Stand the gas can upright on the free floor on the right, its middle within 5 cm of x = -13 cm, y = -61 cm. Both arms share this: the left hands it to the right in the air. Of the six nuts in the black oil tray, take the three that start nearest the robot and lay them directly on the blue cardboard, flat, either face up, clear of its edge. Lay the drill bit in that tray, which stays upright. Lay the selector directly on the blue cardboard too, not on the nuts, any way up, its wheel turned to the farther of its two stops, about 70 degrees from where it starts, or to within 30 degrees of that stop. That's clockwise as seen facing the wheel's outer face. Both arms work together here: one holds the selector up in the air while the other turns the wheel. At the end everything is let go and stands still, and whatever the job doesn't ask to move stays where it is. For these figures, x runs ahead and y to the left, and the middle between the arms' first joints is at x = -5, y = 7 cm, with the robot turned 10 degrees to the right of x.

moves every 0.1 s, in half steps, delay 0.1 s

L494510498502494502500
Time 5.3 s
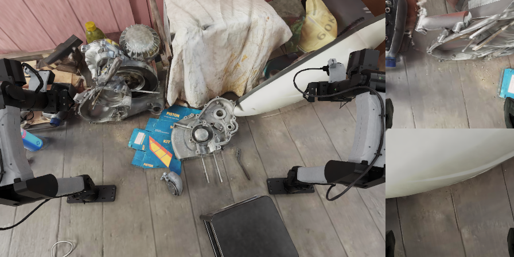C564 R620660365499588548600501502098 L380659353500587550600499503098

L486518497504488502500
L467542491511472507500
L451558484517458509500
L432580471519440512500
L418594468521430514500
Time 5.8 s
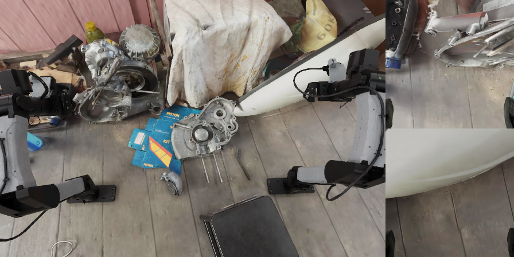C564 R620660365499588548600501502098 L375669353488581557598503517098

L410604465523422514500
L407608461523418514500
L403606458523416514500
L401604456523416514500
L405594456523418518500
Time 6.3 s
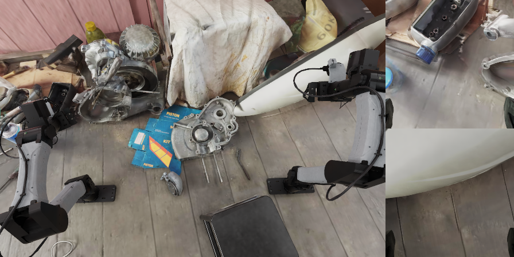C564 R620660365499588548600501502098 L359692349453567558580505560098

L409586457523420520500
L413570459522424526500
L417564457518426529500
L423550458513432535500
L429536458511436539500
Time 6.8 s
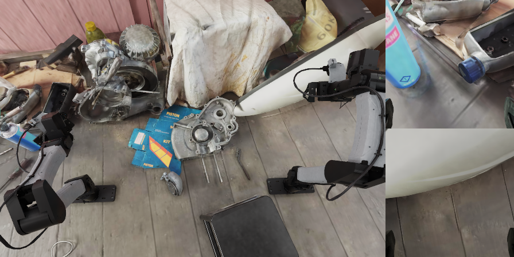C564 R620660365499588548600501502098 L343706347421546541546501589098

L435526459509440543500
L439526457505442542500
L447526456499446538500
L455526456493450534500
L467518459488460525500
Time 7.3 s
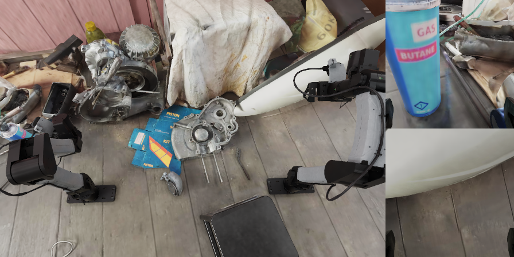C564 R620660365499588548600501502098 L333710347404520520519494598098

L475514462485468517500
L484502473489480511500
L489498483492486505500
L493498489494492504500
L493496491496492502500
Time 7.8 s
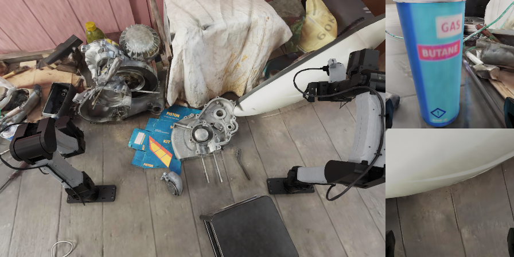C564 R620660365499588548600501502098 L330713343401511506506500600098

L492496493498494502500
L492496495
L492496495
L494496496
L494496496
L494496498
L494496498
L494496498
L494496498
L494496498
L494496498
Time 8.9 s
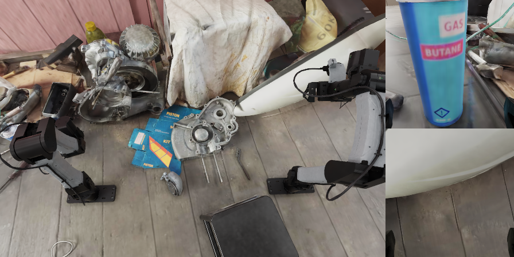C564 R620660365499588548600501502098 L330713342401511504504502600098

L494496500
L496496500
hold
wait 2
L496500502500502500500
L492504501
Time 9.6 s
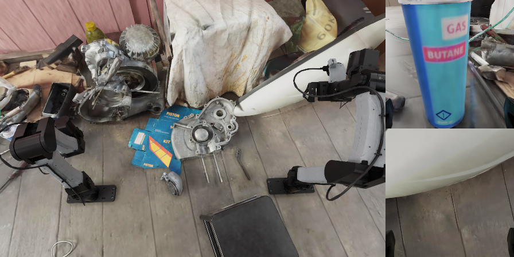C564 R620660365499588548600501502098 L329712342401511503503501600098

L474506500
L460510501
L444508504498506498500
L435508507498508498500
L437508509498510498500
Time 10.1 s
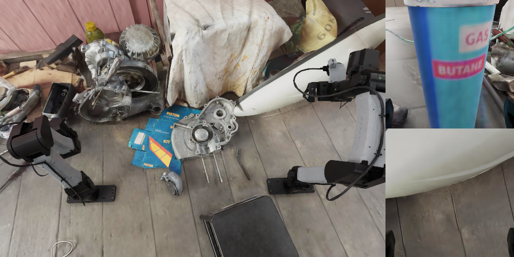C564 R620660365499588548600501502098 L321713339400510499499500600098

L443508512496512498500
L459508515496512498500
L473506518498512498500
L488504519500512498460
L495504516500510498460
